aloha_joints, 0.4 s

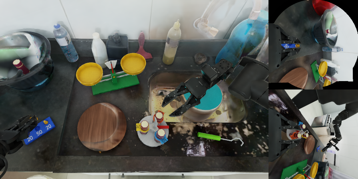R joints -62 -39 70 -86 -40 0 76, 389 32 105, -46 77 -44, 85 52 3, 41. L joints 48 46 62 -122 57 51 -18, 362 557 86, 78 -3 -62, -5 -100 -1, 19. Camera 140 162 691, 50 -1 -87, -1 -100 0
[0.843, 0.809, 1.082, -2.131, 0.995, 0.887, -0.315, 0.17, -1.080, -0.680, 1.217, -1.501, -0.704, 0.004, 1.331, 0.38]

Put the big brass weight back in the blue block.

[0.895, 0.767, 1.008, -2.057, 0.901, 0.729, -0.386, 0.05, -1.080, -0.680, 1.217, -1.501, -0.704, 0.004, 1.331, 0.39]
